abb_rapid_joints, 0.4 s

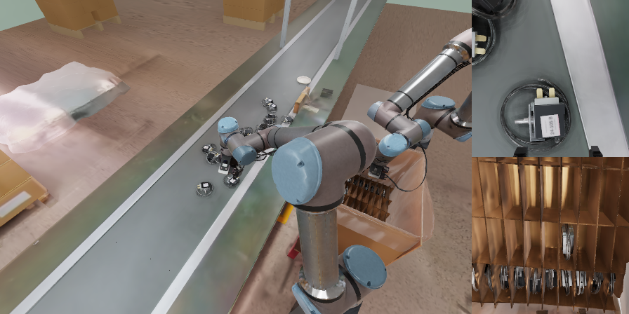R joints 156 -68 109 -112 -102 -212, 112 -40 83, 6 -37 -93, 98 20 -1, 23. L joints 68 -65 103 -128 -91 -105, 594 408 97, 0 0 -100, -100 10 0, 49. Camera 143 874 958, 44 -49 -75, -76 -65 -2
T_ROB_R: MoveAbsJ [156.5,-68.0,109.0,-112.5,-101.6,-212.3], vmax, fine, tool0;
T_ROB_R: g_MoveTo 23.4;
T_ROB_L: MoveAbsJ [68.3,-64.8,103.2,-128.4,-90.6,-105.2], vmax, fine, tool0;
T_ROB_L: g_MoveTo 48.7;

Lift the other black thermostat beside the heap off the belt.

T_ROB_R: MoveAbsJ [158.5,-76.0,98.1,-93.4,-101.1,-210.1], vmax, fine, tool0;
T_ROB_R: g_MoveTo 24.1;
T_ROB_L: g_MoveTo 48.2;
